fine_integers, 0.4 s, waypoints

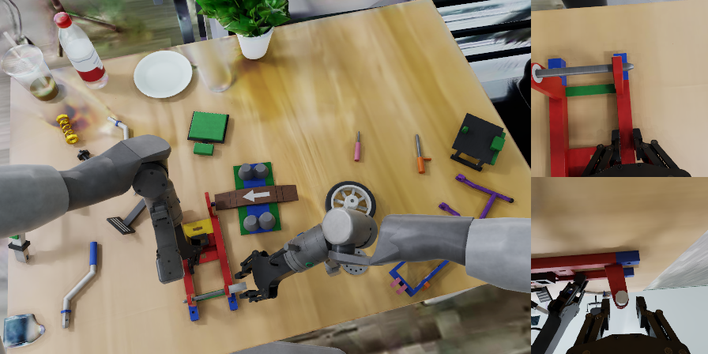R 269 81 79, -27 66 -71, -94 -35 4, 31. L 299 208 16, -47 -17 -87, -34 94 0, 16. Camera 123 25 878, 43 4 -90, 10 -100 0
26914,8072,7878,-21031,14841,9054,3128,29873,20827,1636,4593,-25838,1234,1596

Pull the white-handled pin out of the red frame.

26671,8813,7101,-21013,14863,9046,3236,29851,20823,1624,4571,-25835,1228,0
